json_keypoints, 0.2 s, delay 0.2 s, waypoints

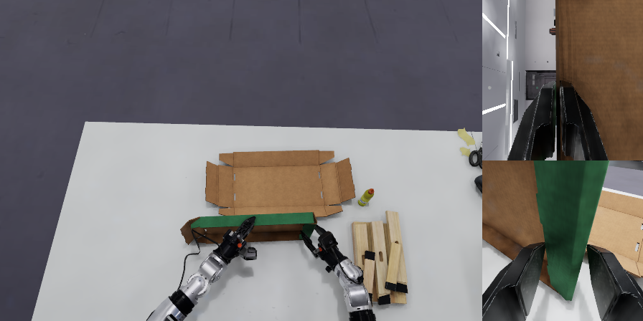R 339 -141 85, 80 53 -28, 55 -84 -3, 36. L 347 24 155, 78 -63 -3, -4 -1 -100, 3. Camera 42 37 1137, 45 2 -89, 1 -100 -2
{"right": {"points": [243.2, -205.3, 119.0, 323.7, -117.9, 86.2, 354.5, -165.1, 84.5]}, "left": {"points": [253.6, 98.5, 158.3, 346.8, 23.4, 144.0, 347.7, 23.6, 166.5]}}

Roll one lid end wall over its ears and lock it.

{"right": {"points": [231.7, -178.0, 119.9, 334.6, -123.5, 85.6, 346.3, -158.3, 84.9]}, "left": {"points": [252.6, 98.9, 153.2, 344.6, 22.9, 136.7, 346.0, 23.0, 156.7]}}
